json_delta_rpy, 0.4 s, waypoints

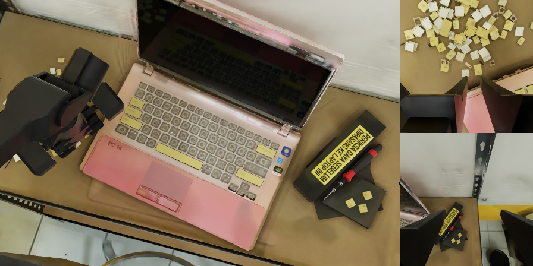R 356 -311 263, 74 1 -67, 0 -100 -1, 85. L 307 272 40, 10 13 -99, 83 -56 1, 19. Camera 127 -4 877, 27 7 -96, 25 -97 0

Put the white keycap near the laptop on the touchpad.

{"right": {"position": {"x": -0.1, "y": 0.2, "z": 0.5}, "rotation": {"roll": 0.1, "pitch": -0.1, "yaw": 0.0}}, "left": {"position": {"x": -8.8, "y": 9.8, "z": -1.1}, "rotation": {"roll": 0.1, "pitch": 0.5, "yaw": 3.0}, "grip": 0.22}}
